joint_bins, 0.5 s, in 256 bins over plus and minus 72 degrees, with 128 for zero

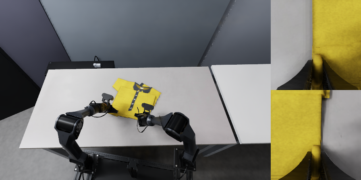R joints 61 112 -52 -49 39 114, 276 -95 16, 46 -20 -86, -36 -93 2, 12. L joints -27 104 -45 -14 9 17, 351 170 25, 45 -19 -87, -38 -93 1, 12. Camera -136 -2 1013, 54 -1 -84, -3 -100 -1

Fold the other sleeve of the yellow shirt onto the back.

128 95 130 148 144 88 0 112 95 127 171 163 59 0
